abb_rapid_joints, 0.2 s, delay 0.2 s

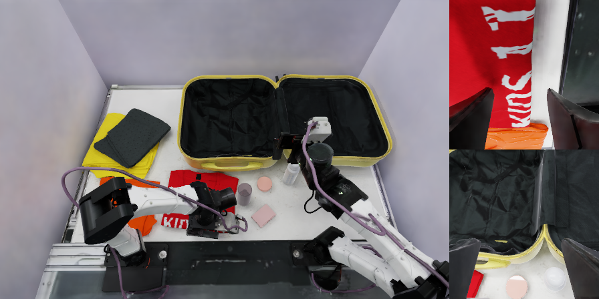R joints 33 46 41 -9 24 16, 284 -190 265, 97 14 -22, 10 -98 -17, 90. L joints -67 91 50 -50 1 29, 98 113 34, -1 1 -100, -99 11 1, 61. Camera -173 6 964, 52 1 -85, 0 -100 -1
T_ROB_R: MoveAbsJ [33.1,46.1,40.8,-9.4,24.2,16.2], vmax, fine, tool0;
T_ROB_R: g_MoveTo 90.0;
T_ROB_L: MoveAbsJ [-67.4,90.6,49.8,-49.6,0.5,29.2], vmax, fine, tool0;
T_ROB_L: g_MoveTo 61.2;

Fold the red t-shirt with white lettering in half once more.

T_ROB_L: MoveAbsJ [-67.2,92.3,45.5,-43.8,0.0,29.0], vmax, fine, tool0;
T_ROB_L: g_MoveTo 60.4;
